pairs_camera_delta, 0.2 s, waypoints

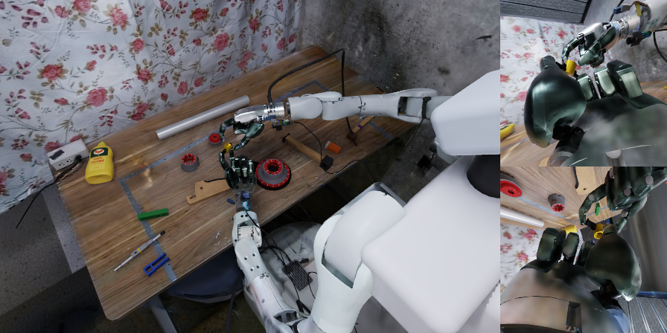R -66 -76 1009, -56 83 2, 83 56 -3, 40, tips 40 -132 245, 41 -183 245, 37 -138 147, 59 -137 142, 72 -143 123. L -75 -54 1010, -25 -91 -34, 32 -41 86, 69, tips -40 134 233, -40 218 231, -9 153 138, 12 156 132, 27 165 118. Camera 1002, 0 -59 -81

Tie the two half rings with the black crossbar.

R: position x=-4 y=+7 z=+1 rotation rx=-0.1 ry=+0.1 rz=-0.1 grip=+2 thumb thumb_x=+0 thumb_y=-1 thumb_z=+0 index index_x=+0 index_y=+1 index_z=+0 | L: position x=+0 y=+0 z=+0 grip=-43 thumb thumb_x=+0 thumb_y=-1 thumb_z=+0 index index_x=+0 index_y=+0 index_z=+0 ring ring_x=+0 ring_y=+0 ring_z=+0
